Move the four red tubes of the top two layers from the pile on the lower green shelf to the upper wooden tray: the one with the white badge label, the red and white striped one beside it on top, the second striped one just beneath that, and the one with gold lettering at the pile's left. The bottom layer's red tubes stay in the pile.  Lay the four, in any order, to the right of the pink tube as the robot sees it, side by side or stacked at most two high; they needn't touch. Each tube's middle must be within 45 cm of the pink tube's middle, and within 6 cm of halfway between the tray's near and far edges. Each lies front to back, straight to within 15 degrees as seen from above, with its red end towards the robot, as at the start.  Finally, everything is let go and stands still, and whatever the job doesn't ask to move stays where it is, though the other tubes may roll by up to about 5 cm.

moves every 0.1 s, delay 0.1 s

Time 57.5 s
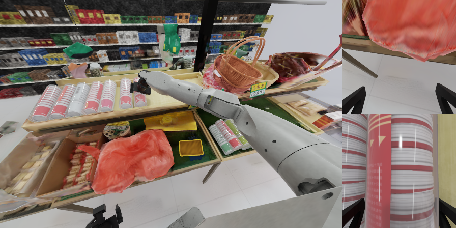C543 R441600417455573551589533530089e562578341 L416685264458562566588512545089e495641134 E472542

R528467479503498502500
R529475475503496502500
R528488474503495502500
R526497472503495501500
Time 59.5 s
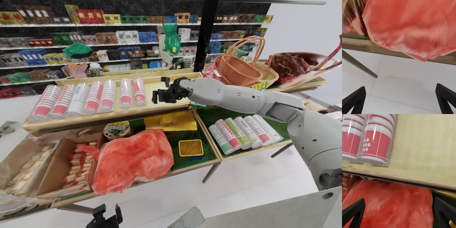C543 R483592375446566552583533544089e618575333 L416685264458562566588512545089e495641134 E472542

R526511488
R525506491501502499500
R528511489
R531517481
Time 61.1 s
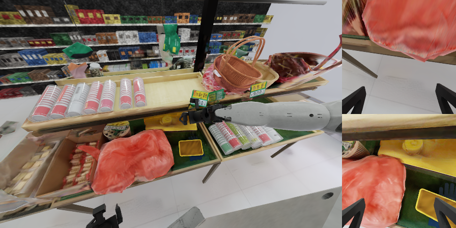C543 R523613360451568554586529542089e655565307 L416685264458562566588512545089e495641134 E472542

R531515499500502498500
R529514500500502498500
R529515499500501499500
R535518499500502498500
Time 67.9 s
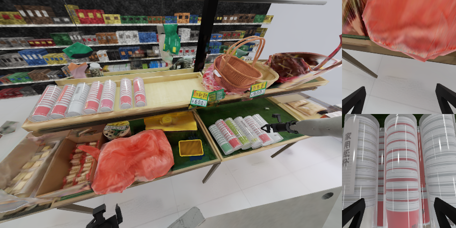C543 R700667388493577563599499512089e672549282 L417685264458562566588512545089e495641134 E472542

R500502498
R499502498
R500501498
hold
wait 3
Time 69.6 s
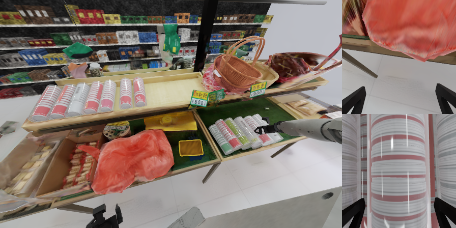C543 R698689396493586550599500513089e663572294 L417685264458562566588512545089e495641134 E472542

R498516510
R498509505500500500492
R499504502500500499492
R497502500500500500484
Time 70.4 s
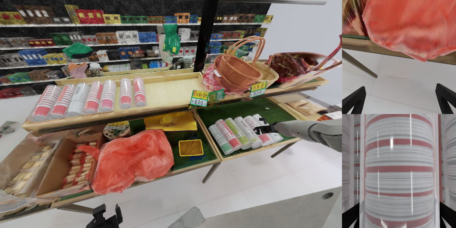C543 R699692399493586550599500513079e660578297 L417685264458562566588512545089e495641134 E472542

R500501501500500500492
R500502501500500500492
R499502500
R499502500
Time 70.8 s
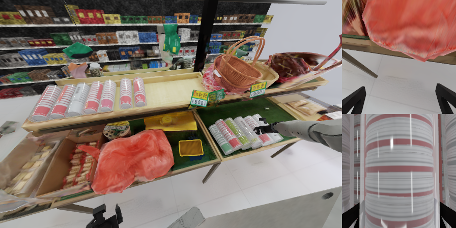C543 R699692399493586550599500513078e660578297 L417685264458562566588512545089e495641134 E472542

R499502500
R500488499
R500474499
R498459496
R502462499
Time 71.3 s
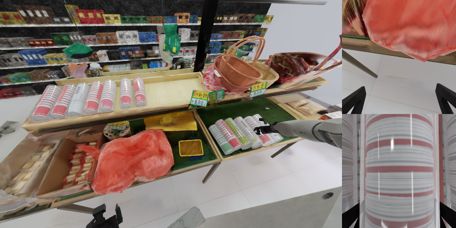C543 R697689395493588546599500514078e663572294 L417685264458562566588512545089e495641134 E472542

R507451503505501500490
R507446499505501499490
R501455498504500501490
R503450497505500501490
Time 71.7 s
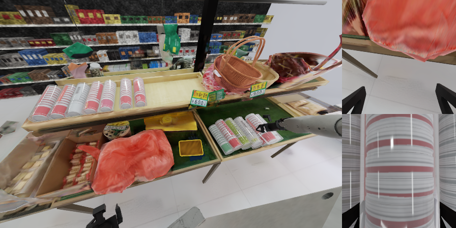C543 R696674393492587549599501514078e669558288 L417685264458562566588512545089e495641134 E472542

R502453494505500499490
R494453489505498501490
R499467497504499501490e504470490
R505481503503500500490e500484499
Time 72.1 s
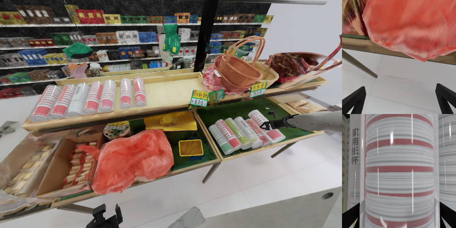C543 R695661389492585552599501515078e672547282 L417685264458562566588512545089e495641134 E472542

R506492504
R504500498
R502498500
R500494505
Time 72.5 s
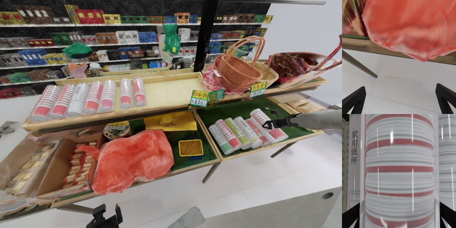C543 R696662388492585551599500514078e672545282 L417685264458562566588512545089e495641134 E472542

R502491506
R503493504
R503497501
hold
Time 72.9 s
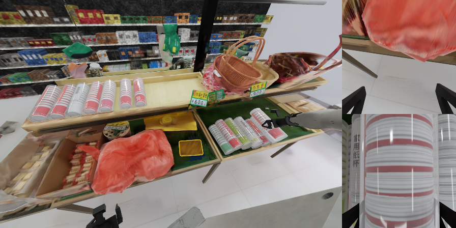C543 R696660390492585553599500515078e672545282 L417685264458562566588512545089e495641134 E472542

hold
hold
R485501496500499501490
R470501492500497501490
R470501491499497502490
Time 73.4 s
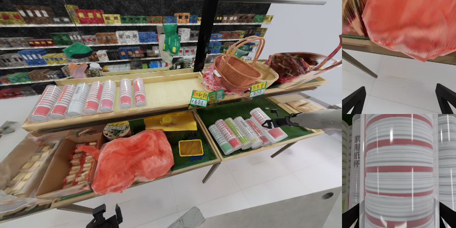C543 R694660389492584553599500515078e672544282 L417685264458562566588512545089e495641134 E472542

R469500492499497502490
R469499492500497501490
R464498489500496502490
R473499493500497502490
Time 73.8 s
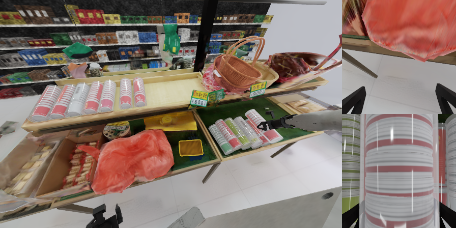C543 R682660385488585552598502519078e673540279 L417685264458562566588512545089e495641134 E472542

R473500493500498502490
R470499492500497501490
R462499490499496502490
R470499493499497502490
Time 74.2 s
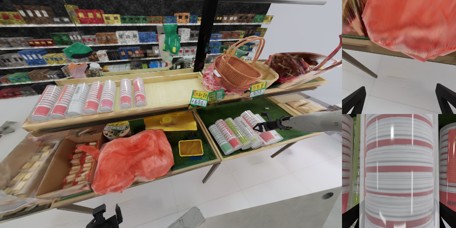C543 R670660382484585551597504523078e673537278 L417685264458562566588512545089e495641134 E472542

R472500493500498502490
R470500491500498501490
R464499489500496502490
R470500492499496502490
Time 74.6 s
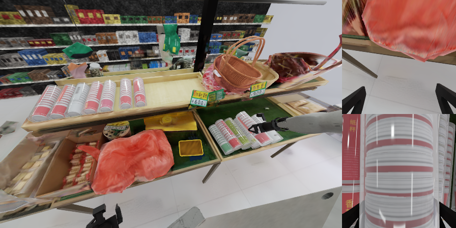C543 R657661378480584550596507526078e673535277 L417685264458562566588512545089e495641134 E472542

R470500493500497502490
R469500492500498501490
R461499489500496502490
R468500491499496502490
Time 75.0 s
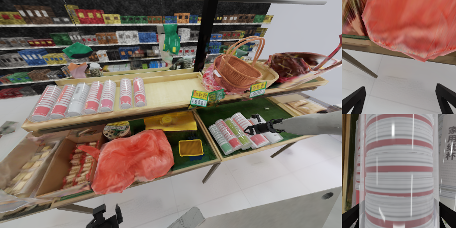C543 R646661374477584549595509529078e673534276 L417685264458562566588512545089e495641134 E472542

R470500493500497502490
R470500492500498501490
R461500489500497502490
R466499491499496503490e498498505
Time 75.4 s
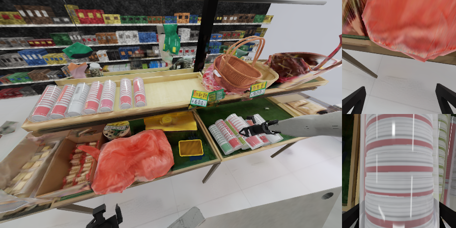C543 R635661371474584548594510532077e673534276 L417685264458562566588512545089e495641134 E472542

R469499492500496502490e498499505
R469501490500497501490
R464505483498497501490
R468505486498497502490
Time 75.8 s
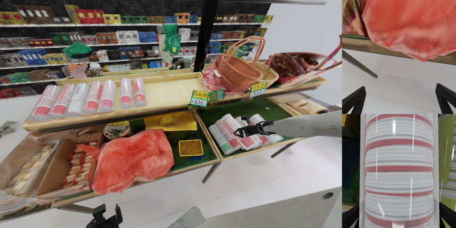C543 R624660368471584547593512535077e673534278 L417685264458562566588512545089e495641134 E472542

R468501491499497502490
R465500490500497502490
R460499488500496502490
R466500490500496502490
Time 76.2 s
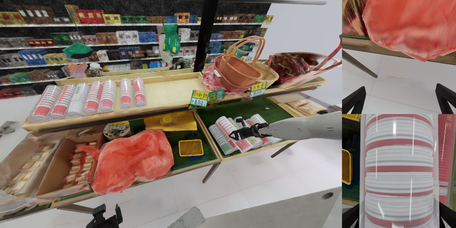C543 R613660364469583545592514538077e673536279 L417685264458562566588512545089e495641134 E472542

R467500491500497502490
R464501490499497502490
R458500488499496502490
R466499490499496502490
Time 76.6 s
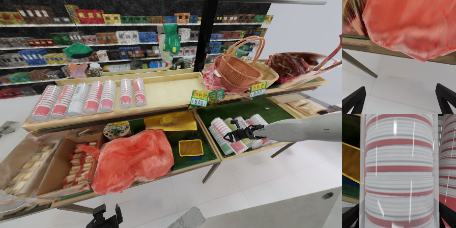C543 R603661361467583544590515540077e672538280 L417685264458562566588512545089e495641134 E472542

R467500490500497502490
R464501488500497502490
R458499487500496502490
R465498490500496503490
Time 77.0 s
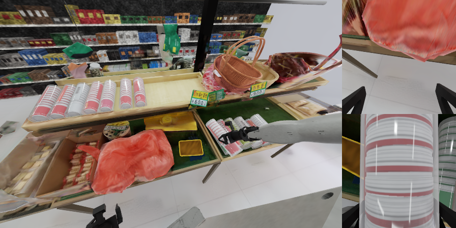C543 R592661358465583543589516542077e672542282 L417685264458562566588512545089e495641134 E472542

R466499489499496502490
R464499488499497502490
R458497487500496502490
R465496490500497503490
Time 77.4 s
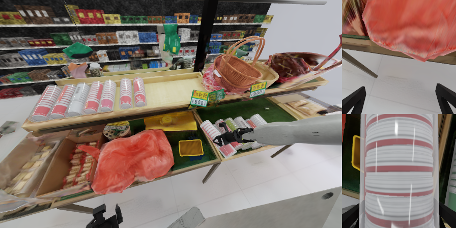C543 R581660355462583542588517545077e671546285 L417685264458562566588512545089e495641134 E472542

R467492488500496502490
R466487487500497501490
R462482487500496502490
R468486490500496503490
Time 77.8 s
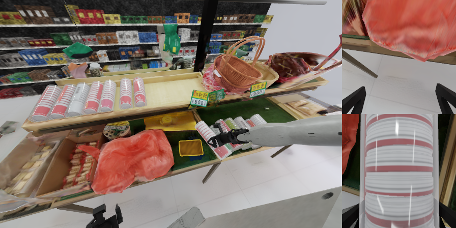C543 R570657351460582541586518547077e670550287 L416685264458562566588512545089e495641134 E472542

R464480487500496502490
R457471484500496501490
R446459482500495503490
R444455483501496504490
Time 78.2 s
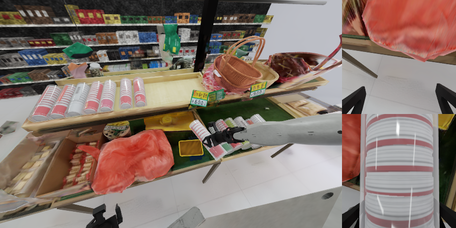C543 R557649347459582539585519550077e668553290 L416685264458562566588512545089e495641134 E472542

R446458484500497504490
R446459486500497504490
R446457493502497505490
R446456497503498505490
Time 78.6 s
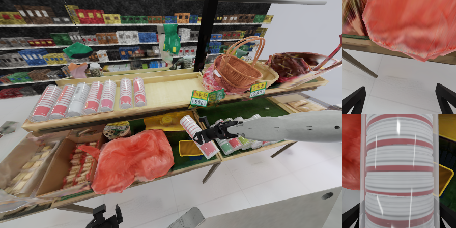C543 R539633343455581539583522550077e664560296 L416685264458562566588512545089e495641134 E472542

R447455503503498506490
R447455506504497506490
R448454511505498507490e467537529
R450455514505499507490e463537529
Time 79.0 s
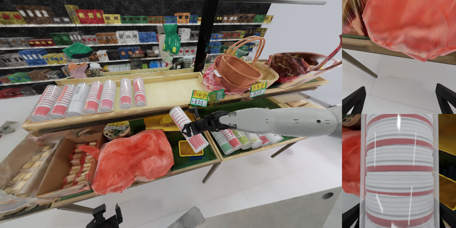C543 R521617345451576542582525552077e655570306 L416685264458562566588512545089e495641134 E472542

R451459517503499507490
R452466515501498505490
R451457523504498506490
R453452530506499507490
